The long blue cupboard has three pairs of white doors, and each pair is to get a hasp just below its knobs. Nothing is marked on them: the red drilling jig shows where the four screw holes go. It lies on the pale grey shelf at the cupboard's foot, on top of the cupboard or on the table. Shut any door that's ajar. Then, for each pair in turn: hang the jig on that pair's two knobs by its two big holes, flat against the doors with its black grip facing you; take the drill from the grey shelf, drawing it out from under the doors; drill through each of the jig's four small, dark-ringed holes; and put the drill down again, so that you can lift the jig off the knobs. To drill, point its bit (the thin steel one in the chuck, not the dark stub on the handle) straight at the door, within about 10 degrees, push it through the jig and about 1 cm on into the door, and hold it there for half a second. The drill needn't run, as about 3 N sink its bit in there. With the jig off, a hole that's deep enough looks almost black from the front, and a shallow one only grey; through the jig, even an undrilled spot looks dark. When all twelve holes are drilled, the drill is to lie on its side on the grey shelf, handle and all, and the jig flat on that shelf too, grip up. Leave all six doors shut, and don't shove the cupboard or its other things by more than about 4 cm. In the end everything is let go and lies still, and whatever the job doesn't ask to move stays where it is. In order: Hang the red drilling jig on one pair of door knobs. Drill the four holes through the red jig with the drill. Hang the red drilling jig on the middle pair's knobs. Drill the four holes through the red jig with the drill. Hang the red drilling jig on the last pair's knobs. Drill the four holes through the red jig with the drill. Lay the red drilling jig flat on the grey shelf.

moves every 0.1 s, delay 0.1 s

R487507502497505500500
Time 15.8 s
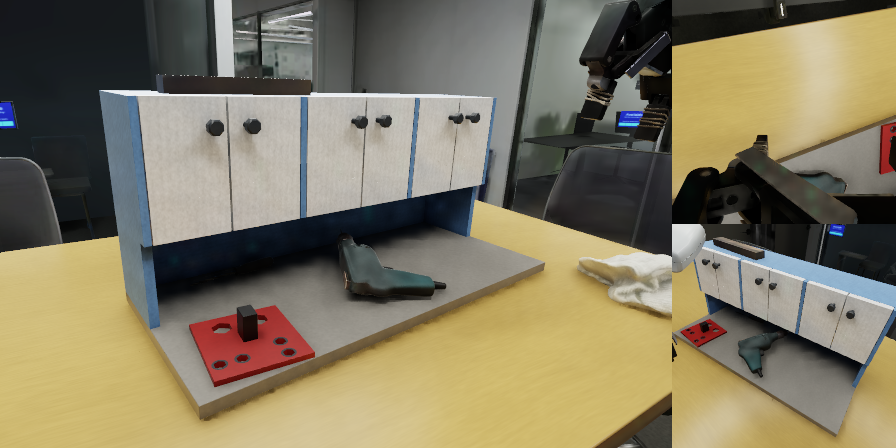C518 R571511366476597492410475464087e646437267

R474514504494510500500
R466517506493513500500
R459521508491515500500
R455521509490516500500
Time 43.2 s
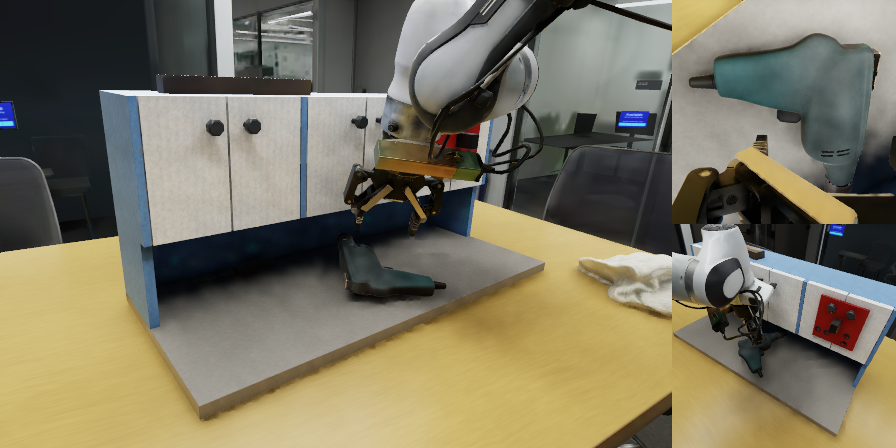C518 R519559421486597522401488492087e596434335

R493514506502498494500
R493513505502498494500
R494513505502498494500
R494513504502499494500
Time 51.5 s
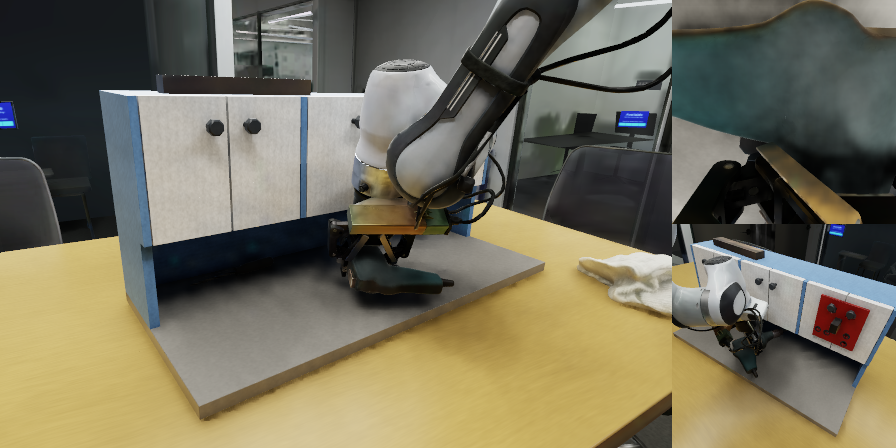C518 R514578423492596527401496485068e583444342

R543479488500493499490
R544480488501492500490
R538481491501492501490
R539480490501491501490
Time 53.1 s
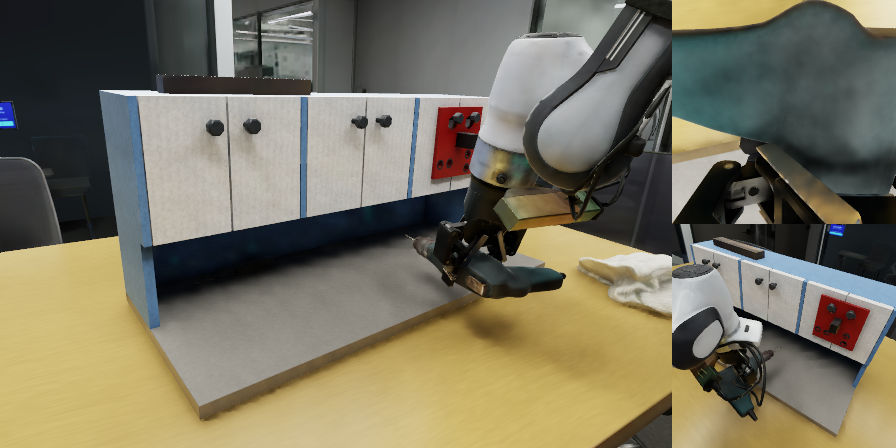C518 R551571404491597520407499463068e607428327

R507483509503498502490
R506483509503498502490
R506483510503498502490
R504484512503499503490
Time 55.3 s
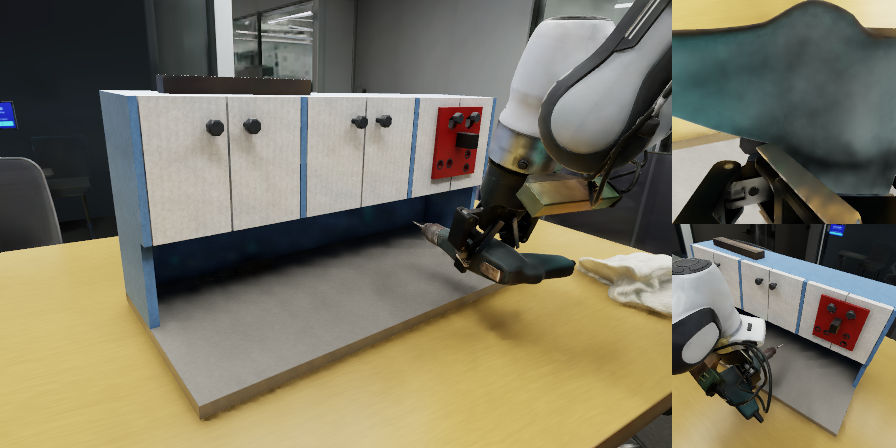C518 R555566406488597522409498459068e612426323

R539470534499494496490e515496489
R546461535498492497490e518495483
R549455531498490497490e519494478
R547453526498489499490e518494475
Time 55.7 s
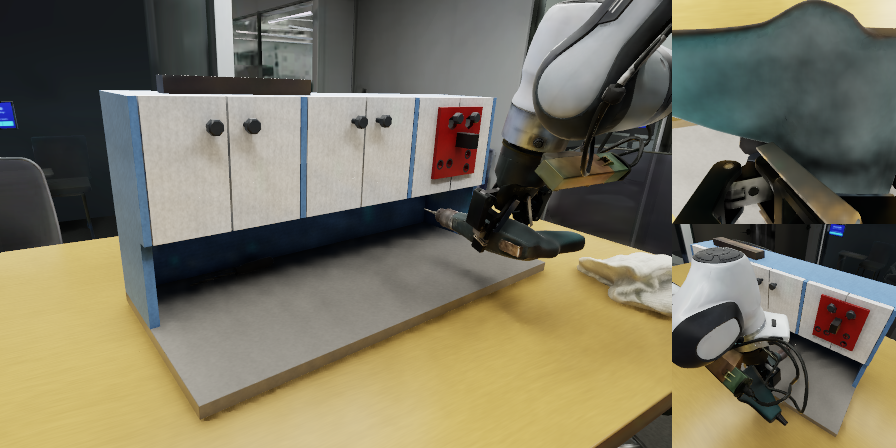C518 R566560417490597520411501453068e614426322

R542454519498489500490e516495474
R534458512498489501490e512496476
R526465507498490501490e509497480
R516474503499492501490e506498485
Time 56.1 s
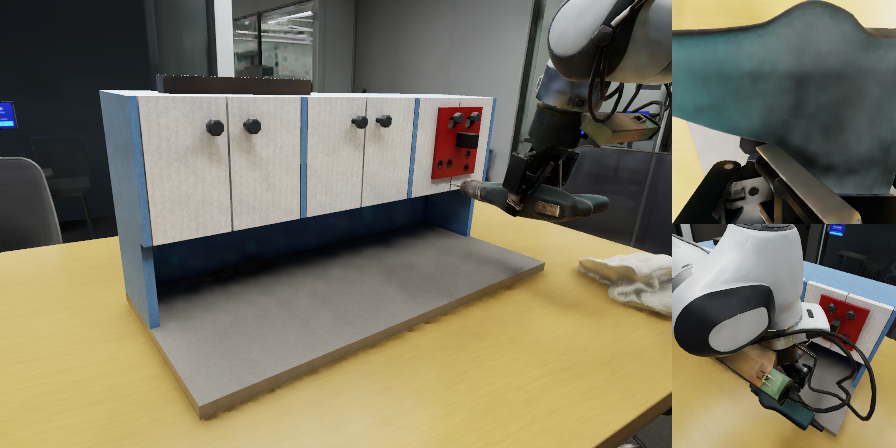C518 R579548424488598517417500445068e619424317

R508484500499495500490e503499490
R502491498
R499495497
R499496498
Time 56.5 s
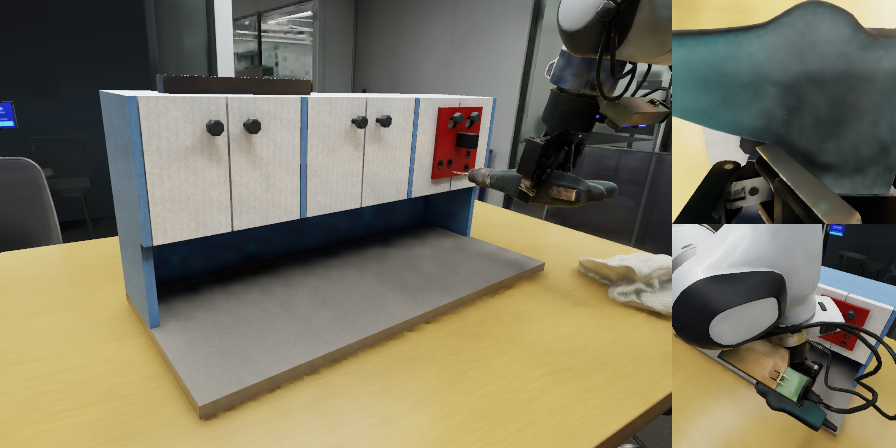C518 R582543425487598516420499440068e620424315

R501496499
R502496500
R502496500
R501497500
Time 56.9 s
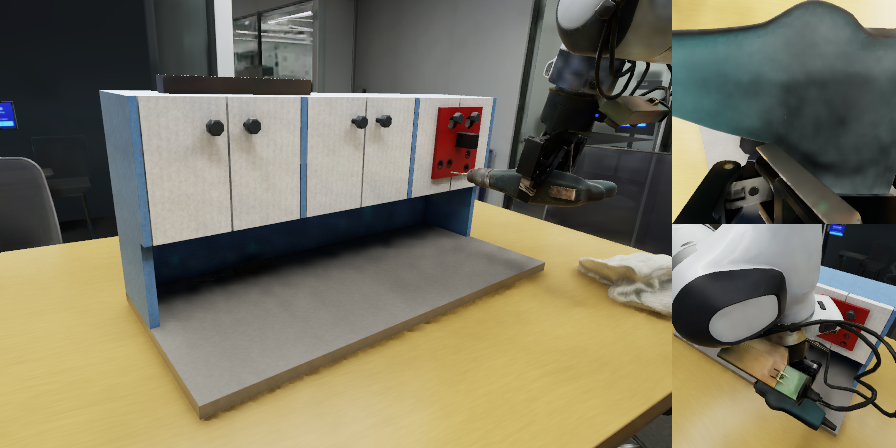C518 R582543425487598515420499440068e620424314

hold
hold
hold
hold
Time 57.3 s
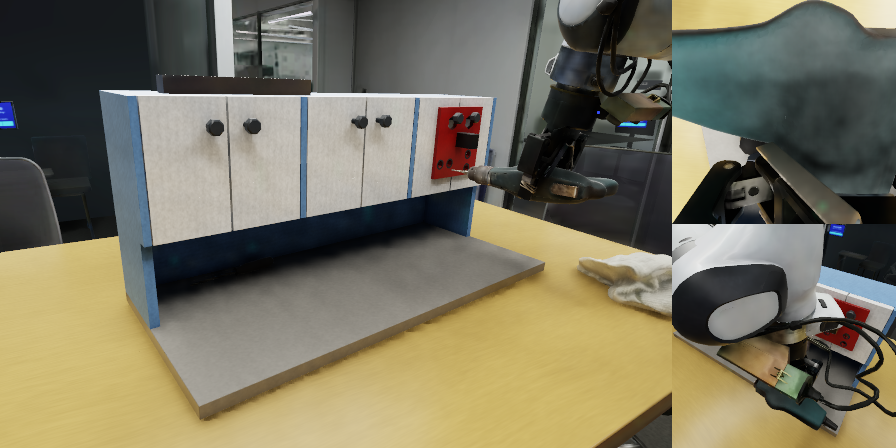C518 R582542425487598515420499440068e620424314

hold
R497500504
R495500508
R493500511
R492500513500501501490
R492502514
R494504511
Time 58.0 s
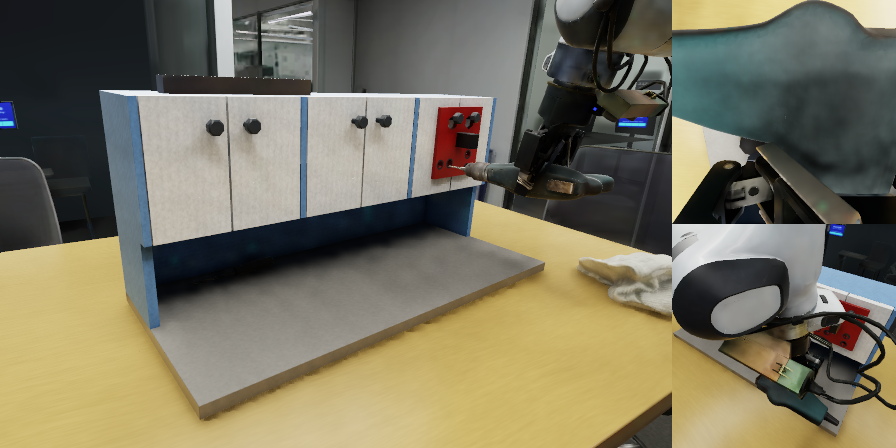C518 R580541426487598516420499440068e620424314

R494505511
R493504511
R492504511
R493504510
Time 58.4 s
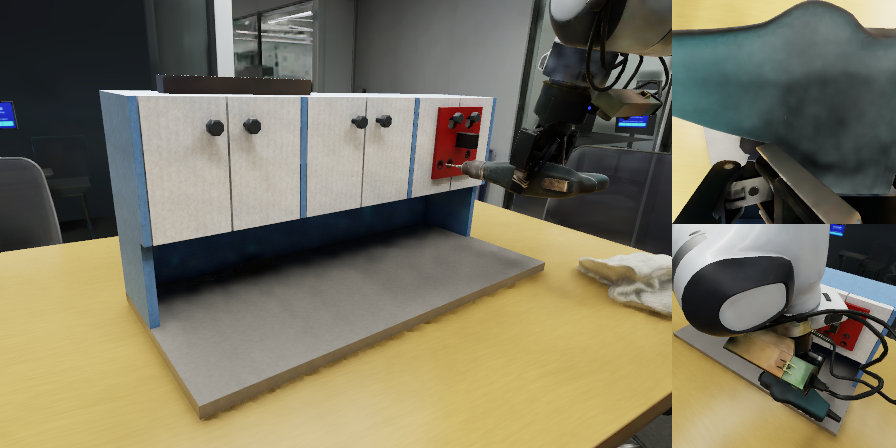C518 R579541428486598516420499440068e619424316

R495504508
R496505506
R497505505
R497505504
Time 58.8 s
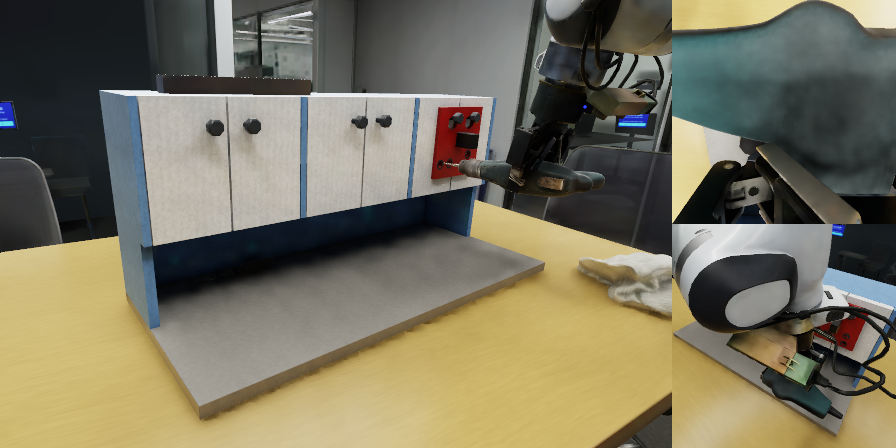C518 R578540429486598516420499439068e619424317

R497505504
R497504504
R498503503
R498502502
hold
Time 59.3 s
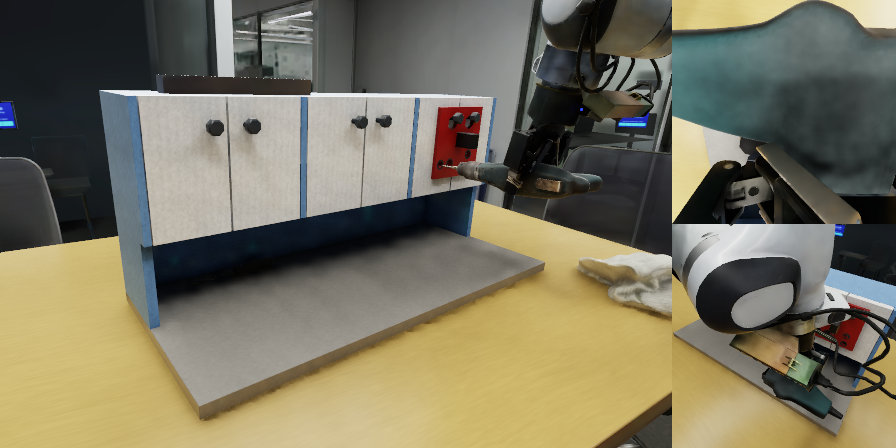C518 R578542430486598515420498440068e618425319

hold
hold
hold
hold
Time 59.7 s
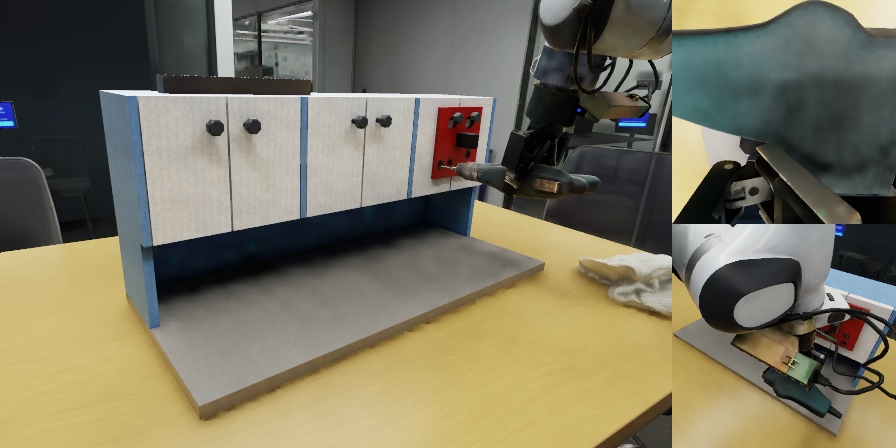C518 R577542430486598515420498441068e618425319

R502499499
R502499499
R499499503
R497499507
R495497510
R493496512
R492496513
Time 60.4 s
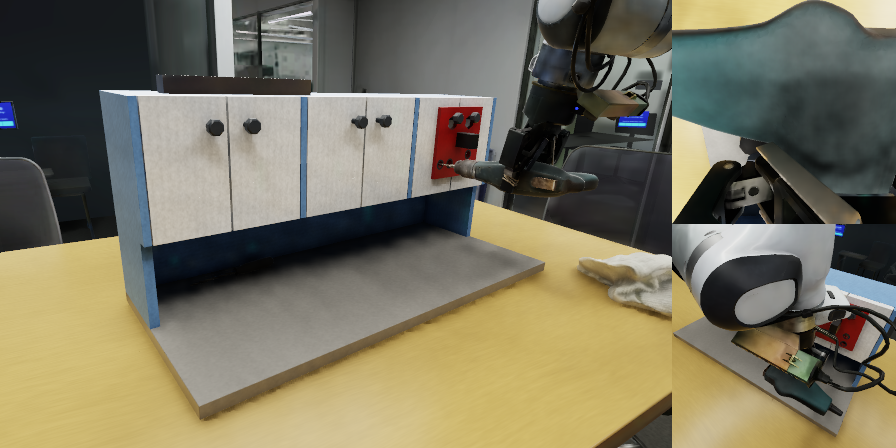C518 R576541431486598516420498441068e618425319

R493496513
R494497512
R493497514
R492497515
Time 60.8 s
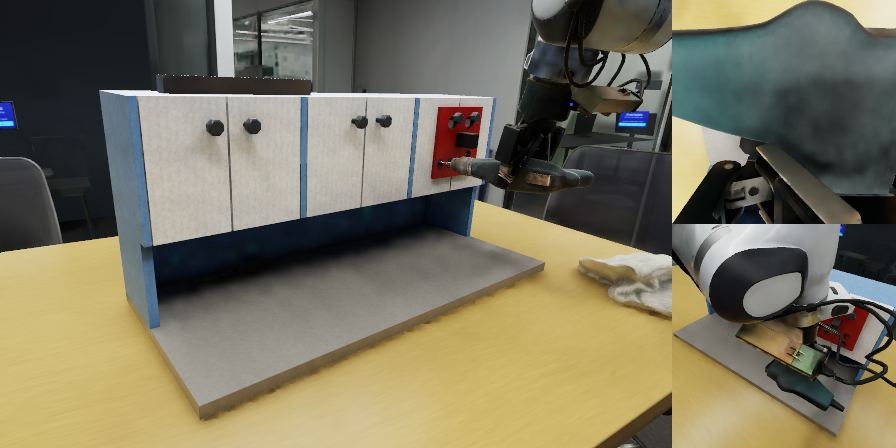C518 R575540433486598515420497441068e617425321

R492497514
R492497515
R491497516
R492497515
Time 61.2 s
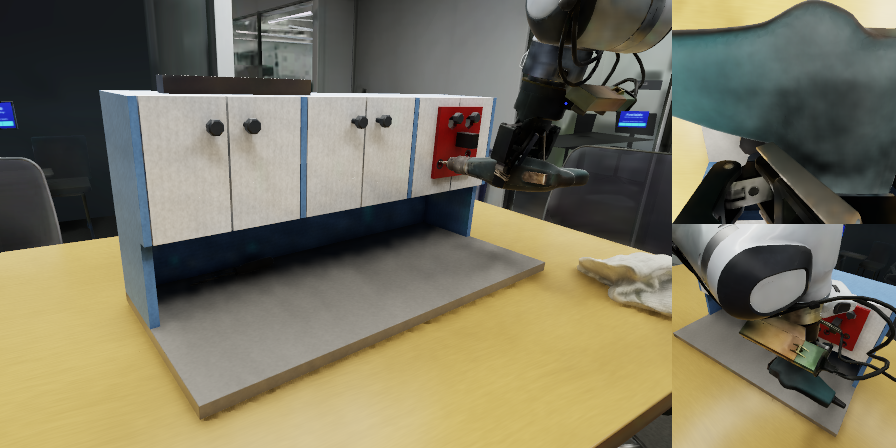C518 R574540434486598515420497441068e617425322

R493497513
R494497513
R494497513
R494497513
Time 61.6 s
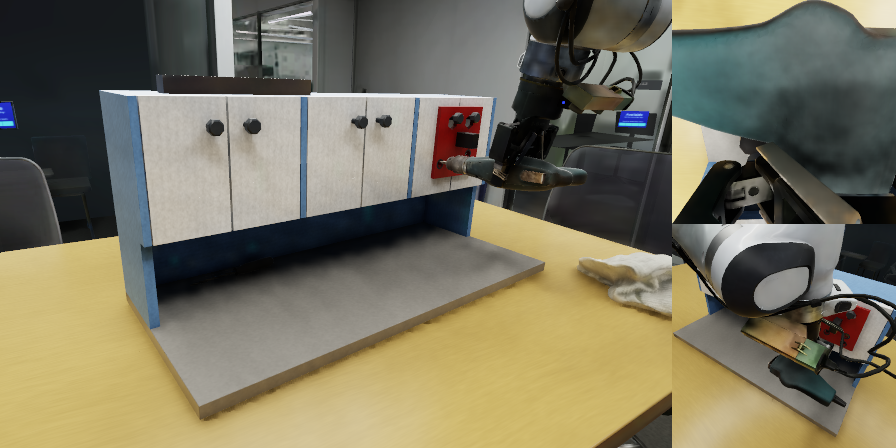C518 R574540435486598514420497441068e617426323

R494497513
R494497513
R494497513
R494497513
R494498513
R494498513
R497499506
R501501500
R506501494
R510501487
R515501481
R518499476
R521498473
R522497472
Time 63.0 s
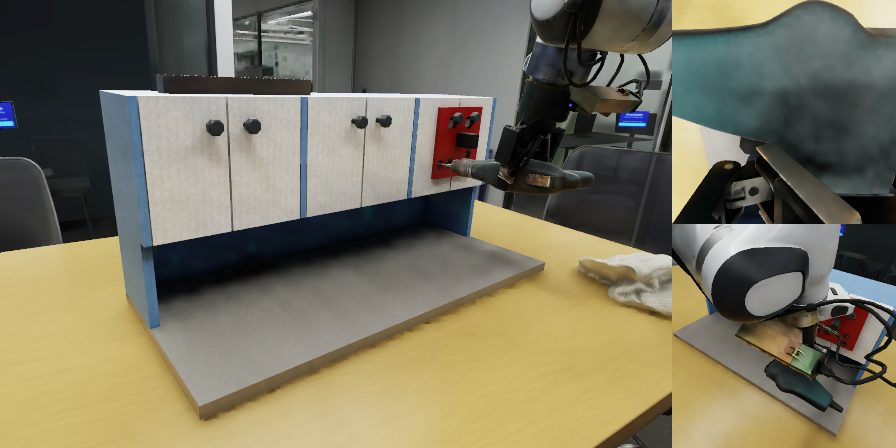C518 R576540431487598514419497441068e618425320

R525500484503499500490
R526503495503498500490
R524505503503498500490
R519506510502497500490
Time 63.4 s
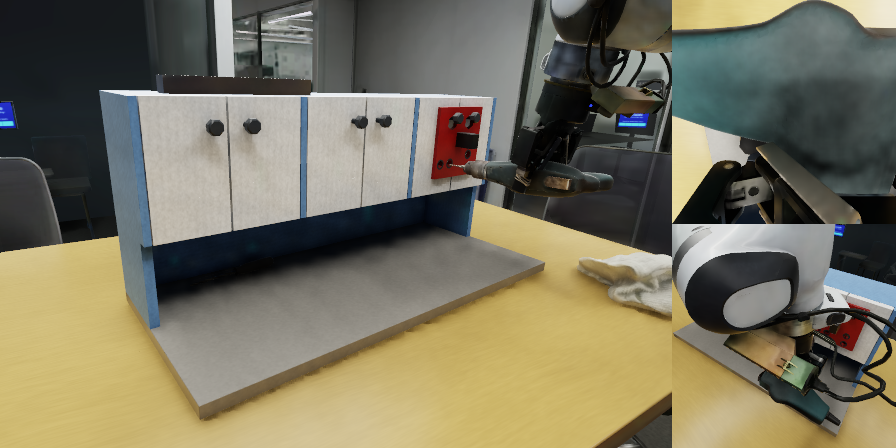C518 R581540428487598514418498442068e620424316

R513507512502497500490
R508507512502497500490
R503506513
R500505514
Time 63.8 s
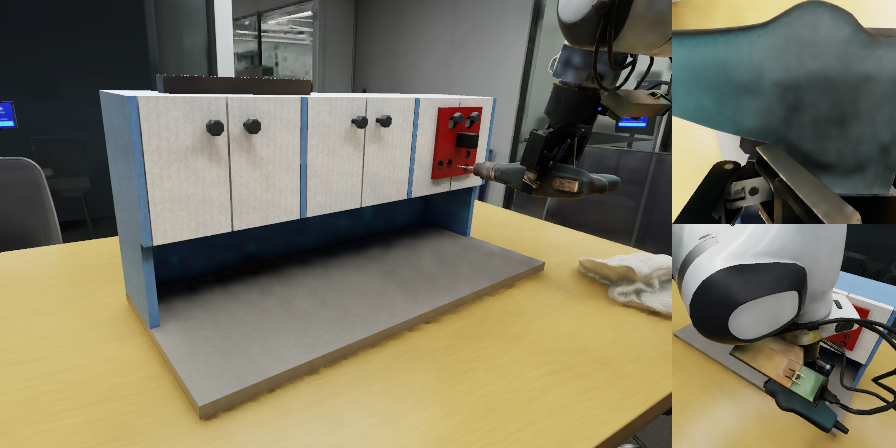C518 R585541429487598515419498442068e620424317

R498503515
R497502515
R496501515
R497501512
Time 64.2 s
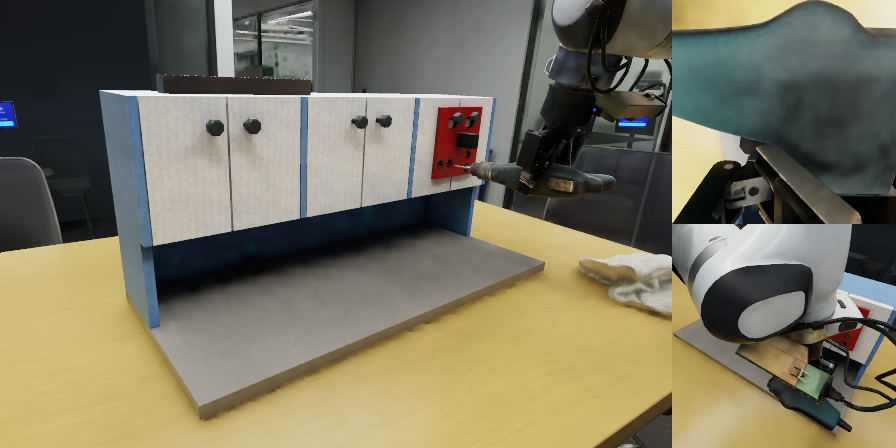C518 R584542432487598516419499442068e619425319

R498502509
R498502506
R499503504
R499502503
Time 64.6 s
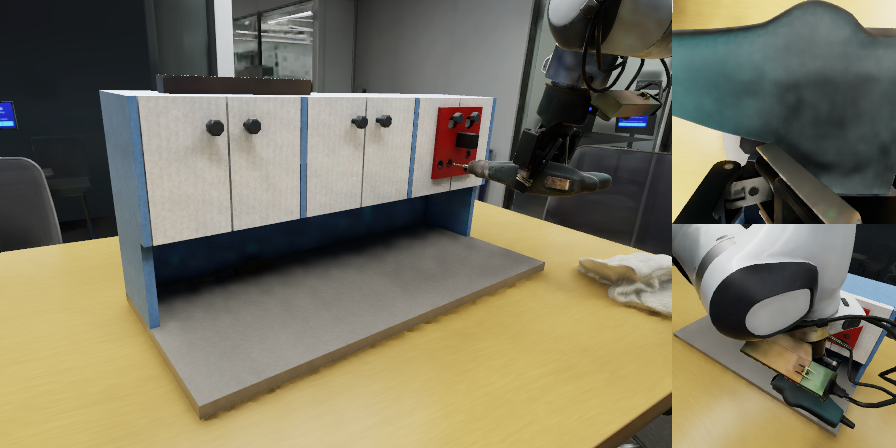C518 R584541433487598516419499442068e619425320

R499502503
R499502503
R499502503
R500501503
R501501502
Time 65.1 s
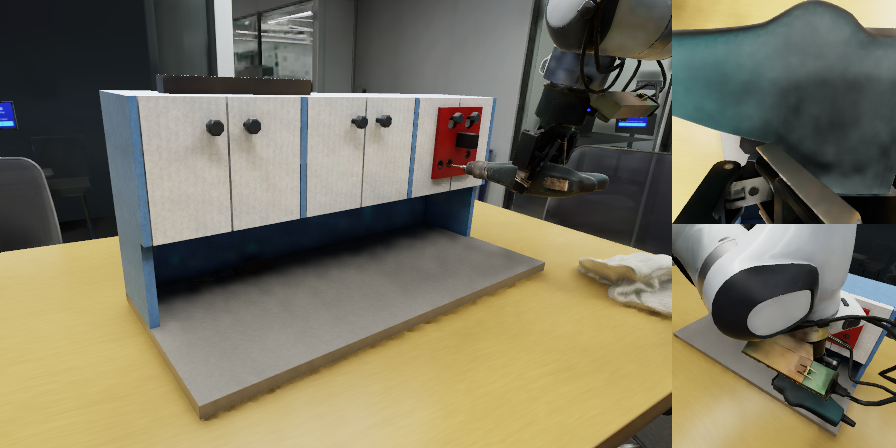C518 R583542434487598516420499440068e619425321

hold
hold
hold
hold
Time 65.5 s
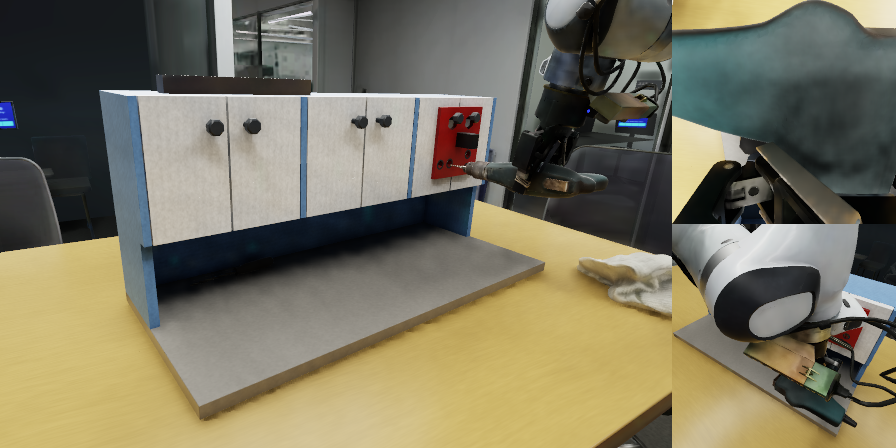C518 R583542434487598516420499440068e618425321

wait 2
R498499503
R495499506
R493497510
R492497512
R492497512
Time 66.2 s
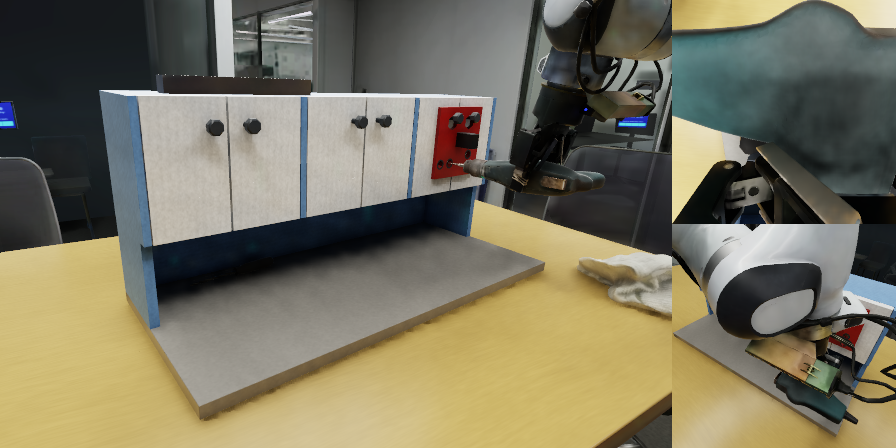C518 R582541436486598517420499440068e618425322

R492497511
R493497509
R493497509
R493496509
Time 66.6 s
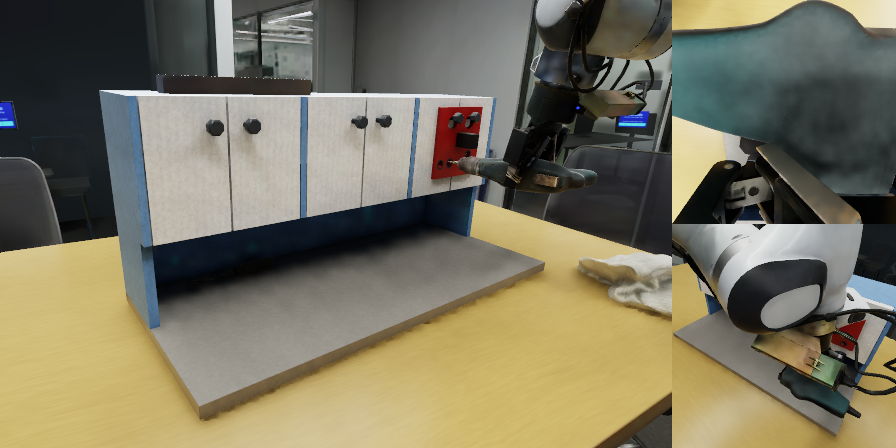C518 R581541438486598517421499439068e617426324

R494496508
R493496508
R492496509
R492496510
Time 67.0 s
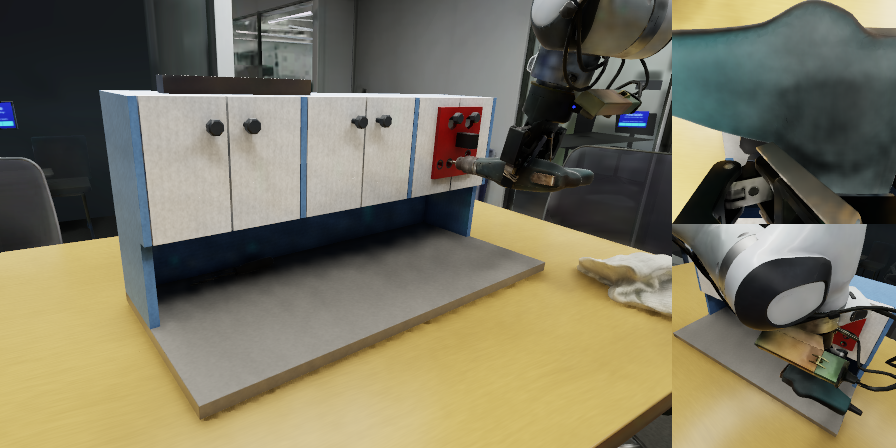C518 R580541439486598516421499439068e617426325

R492496510
R492497510
R492497510
R492497510
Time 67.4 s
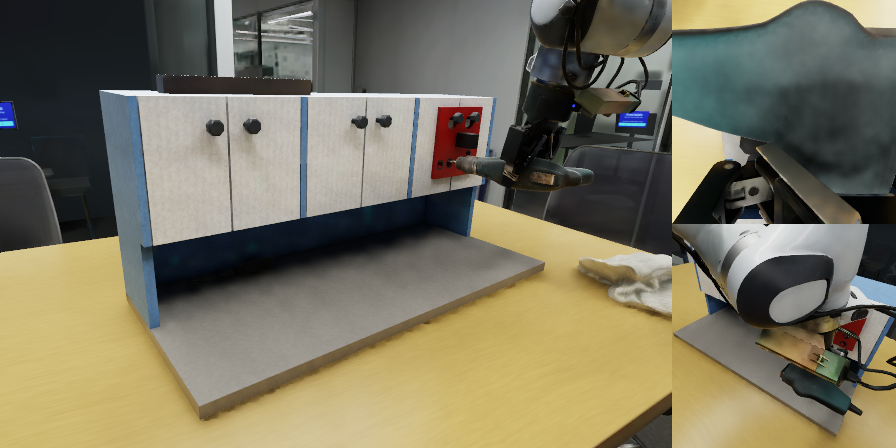C518 R580541439486598515421499439068e617426325

R492497510
R492497510
R492497510
R492497510
R492497510
R492497510
R495498504
R498499497
R503499491
R507499484
R512499478
R516498472
R519497469
R520496467
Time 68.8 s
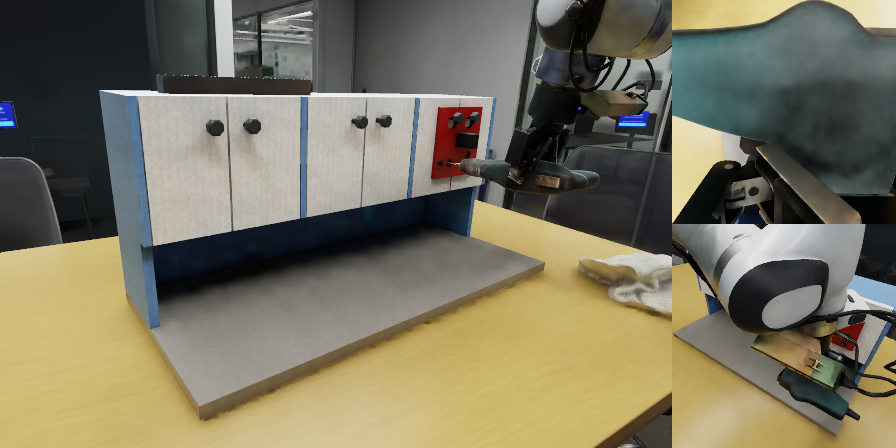C518 R582541437487598515420499439068e618426323

R525494480
R529493493
R532493505
R532494510
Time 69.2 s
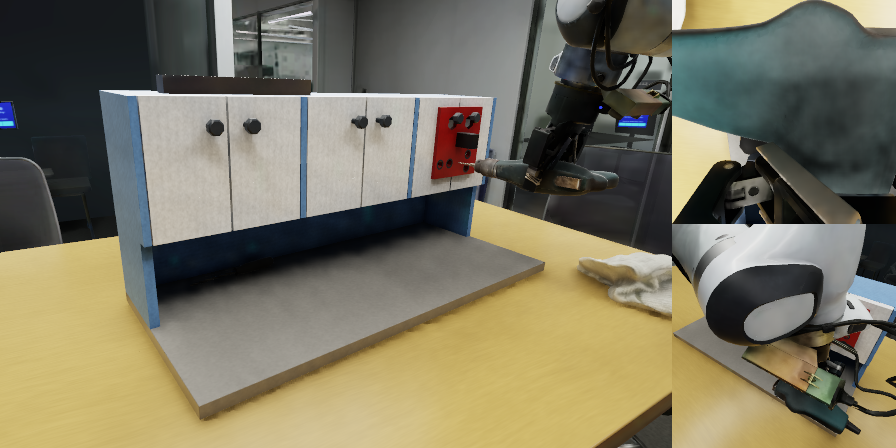C518 R588540433487598516420499440068e620425319

R525495510
R517496512
R510498512
R506499512
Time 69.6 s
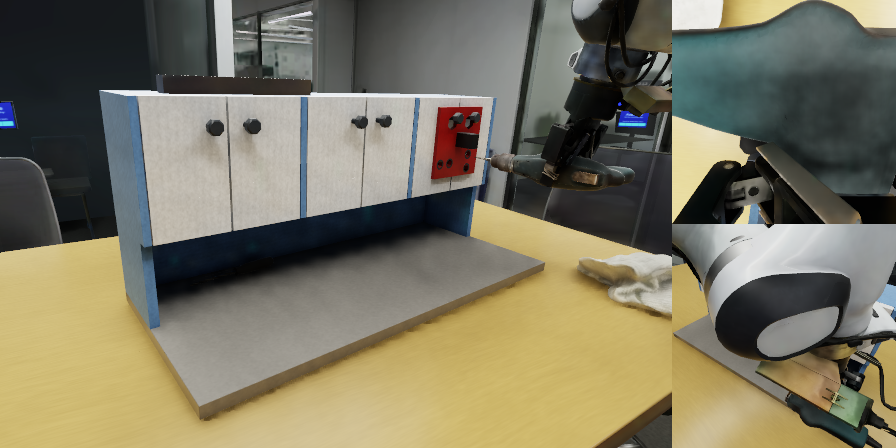C518 R596539437487597518420500440068e621425319

R502501511
R500501509
R498502508
R498501505
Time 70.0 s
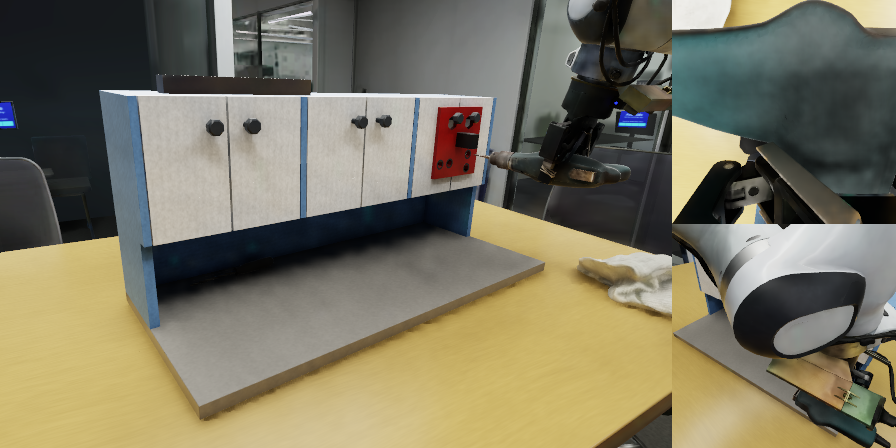C518 R596539441487597518420500440068e620425322

R497500504
R496499504
R496499502
R496499501
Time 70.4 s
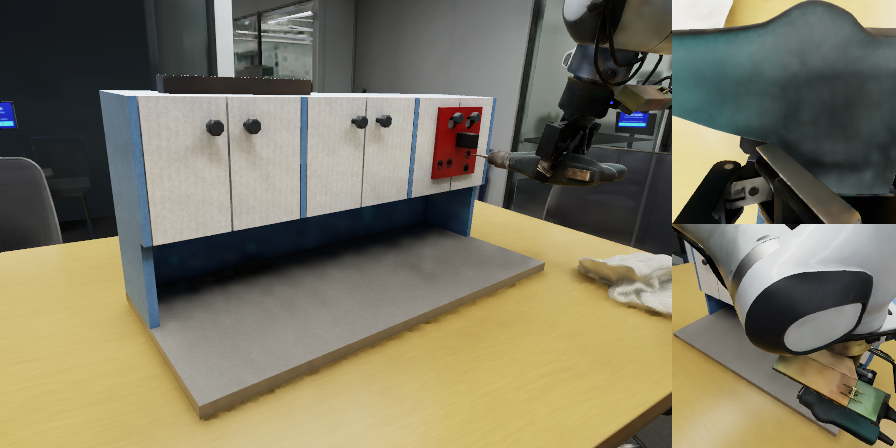C518 R596539443487597518420500440068e620426324

R497500499
R497501498
R497501497
R497501497
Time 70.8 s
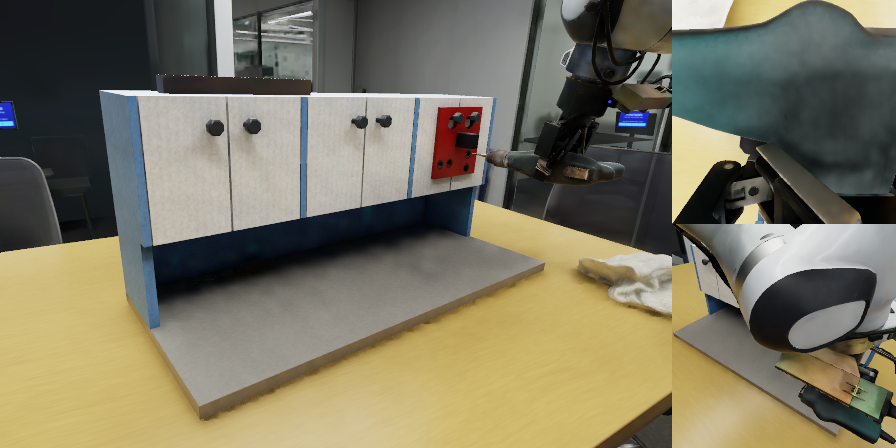C518 R596538443487597518420500440068e620426324

R497500498
hold
hold
hold
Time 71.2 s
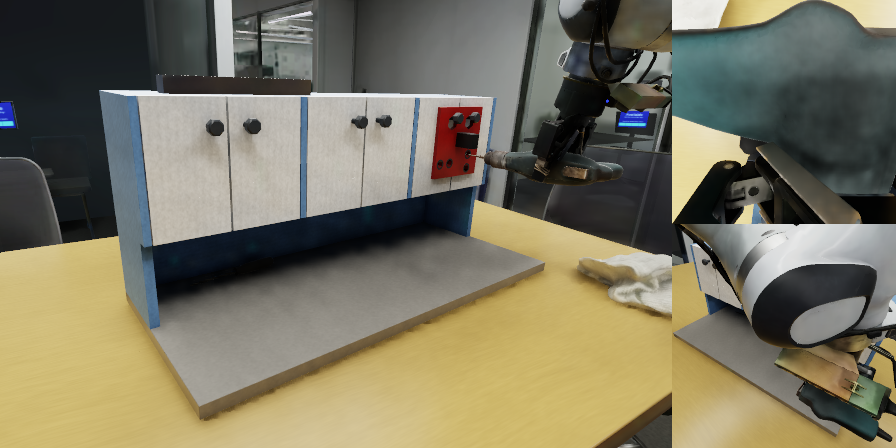C518 R594538443487598516421499439068e619426325

R502501500
hold
hold
hold
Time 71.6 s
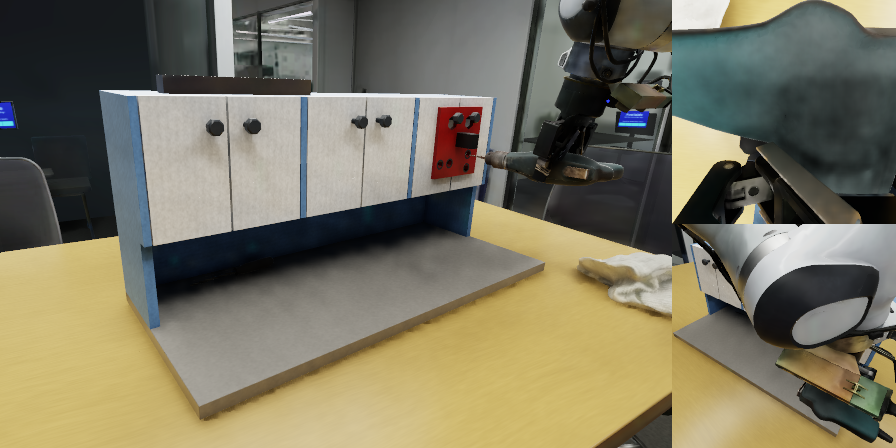C518 R595539443487598516420499440068e620426325

hold
hold
hold
hold
hold
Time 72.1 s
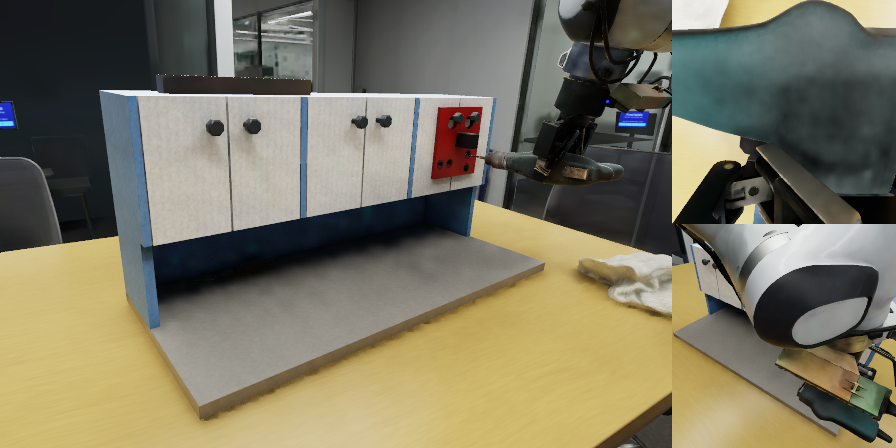C518 R595539443487598516420499440068e619426325

R498499503
R496499507
R494498510
R492497512
R492497513
R492497513
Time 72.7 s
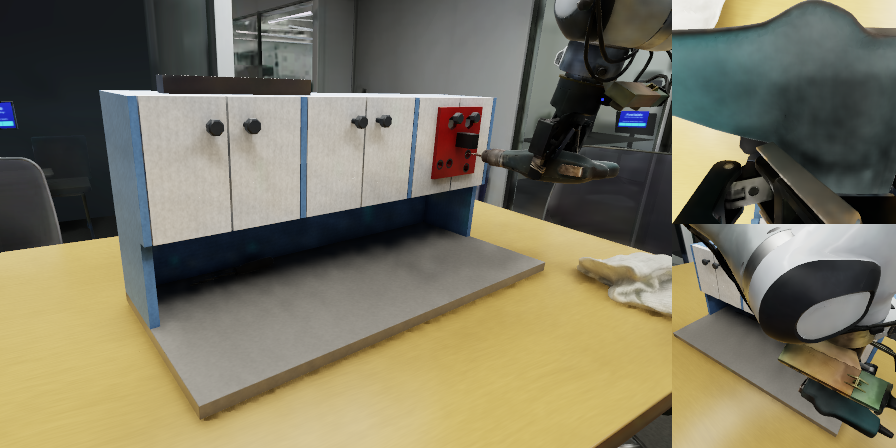C518 R593538445486598516420499440068e619426326

R493498511
R492498512
R491498513
R492498513
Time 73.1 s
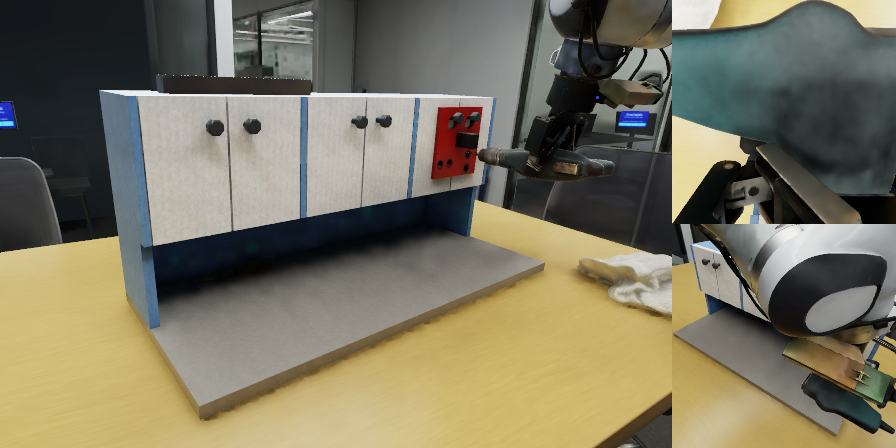C518 R592538446486598515420498440068e619427328

R491498513
R491498514
R492498513
R493498511
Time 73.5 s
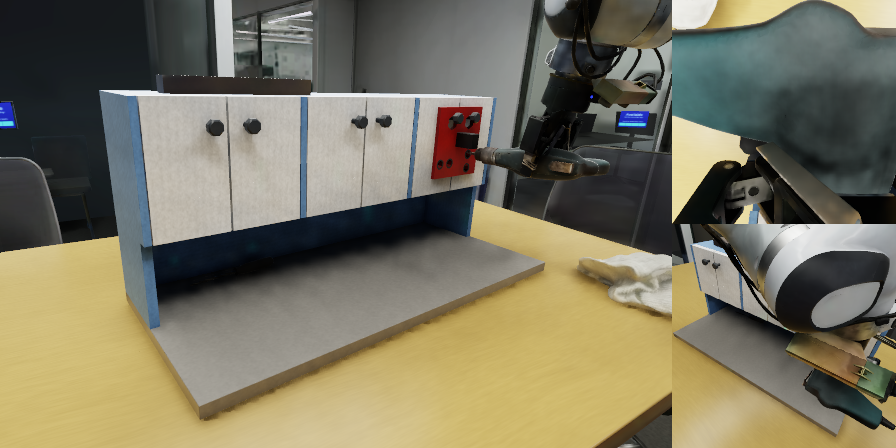C518 R591538448486598515420498440068e618427329

R493497512
R493497512
R493497512
R493497512
